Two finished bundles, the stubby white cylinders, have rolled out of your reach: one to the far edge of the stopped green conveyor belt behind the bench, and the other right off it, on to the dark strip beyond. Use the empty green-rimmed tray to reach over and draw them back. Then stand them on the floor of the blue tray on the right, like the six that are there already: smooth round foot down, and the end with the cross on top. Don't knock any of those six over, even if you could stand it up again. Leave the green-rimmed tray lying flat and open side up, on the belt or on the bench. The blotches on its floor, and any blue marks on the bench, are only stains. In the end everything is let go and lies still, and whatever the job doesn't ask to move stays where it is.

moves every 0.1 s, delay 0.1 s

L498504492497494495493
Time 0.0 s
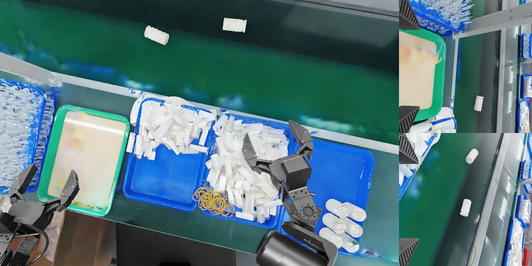C586 R534676257476560577596501529108e532666136 L392677232510558581599500487108e375664104

L497508484493489490493
L495509477490483485483
L492509474489480483486e530505502
L487511473488478483480
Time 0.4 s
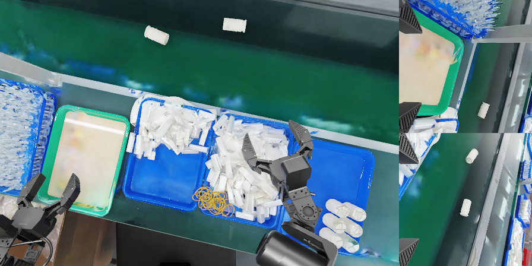C586 R534676257476560577596501529108e532666136 L392680224508567574598481507094e386665103

L484517468486475481486
L485521461483473478481e494482468
L486524459482474478486e495479466
L490523463484478481480
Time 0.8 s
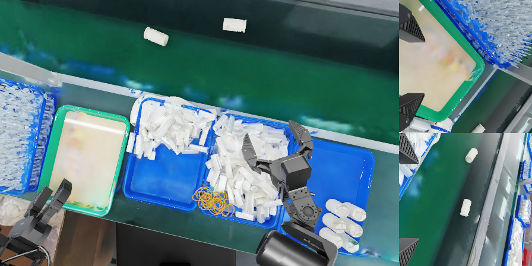C586 R534675257476560577596501529108e532666136 L387686212504579562582462543074e386661095

L494518467486480482486
L495517468486480482480e497479474
L494517468486479482486e495478475
L495517467486480482480
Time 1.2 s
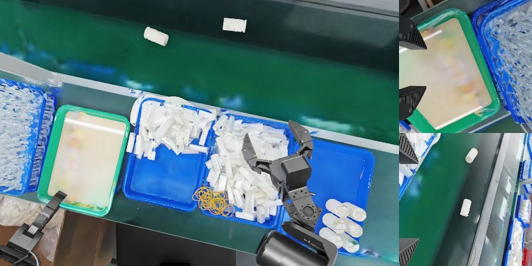C586 R534675257476560577596501529108e532666136 L384692199510588547553455572053e386653086

L495516467486480482486
L494514472488482485484e496481482
L495512476490485488490e492481484
L499507486495493494494
